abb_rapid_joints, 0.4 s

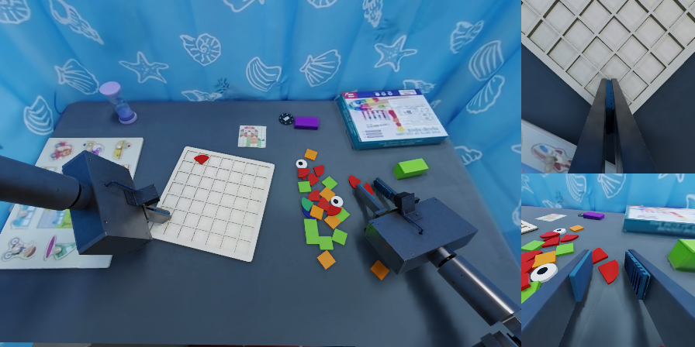R joints 85 -90 58 88 -38 -20 -141, 423 -190 18, 87 32 -36, 34 -94 0, 37. L joints -102 -74 132 -126 -25 102 6, 355 237 19, 18 -29 -94, -87 -50 -1, 0. Camera 199 48 468, 50 -1 -87, 1 -100 1
T_ROB_R: MoveAbsJ [85.1,-90.3,57.8,88.4,-38.4,-19.6,-141.3], vmax, fine, tool0;
T_ROB_R: g_MoveTo 37.5;
T_ROB_L: MoveAbsJ [-101.5,-73.6,131.5,-125.7,-25.3,101.9,6.0], vmax, fine, tool0;
T_ROB_L: g_MoveTo 0.0;

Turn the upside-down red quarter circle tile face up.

T_ROB_R: MoveAbsJ [84.9,-90.7,58.4,87.8,-38.8,-18.8,-141.1], vmax, fine, tool0;
T_ROB_R: g_MoveTo 37.2;
T_ROB_L: MoveAbsJ [-101.6,-73.6,131.5,-125.7,-25.3,101.9,6.0], vmax, fine, tool0;
